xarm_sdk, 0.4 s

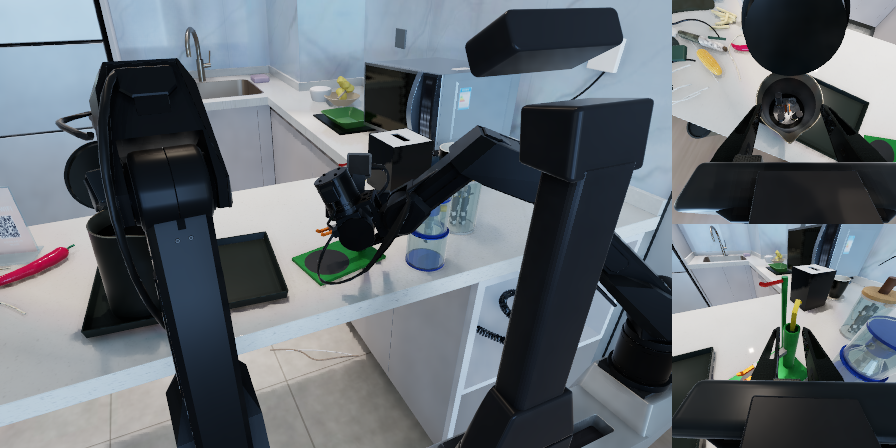R 421 -16 161, 88 -46 -10, -46 -89 1, 28. L 425 394 229, 70 27 -67, 36 -93 0, 80. Camera -278 333 533, 80 -34 -49, -39 -92 0
right.set_servo_cartesian([420.8, -16.4, 160.7, 175.9, -84.1, -23.1])
right.set_gripper_position(235)
left.set_servo_cartesian([425.1, 394.2, 229.4, 179.7, -48.2, 21.3])
left.set_gripper_position(673)

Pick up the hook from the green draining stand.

right.set_servo_cartesian([453.8, -38.6, 158.6, 185.4, -84.1, -33.6])
right.set_gripper_position(233)
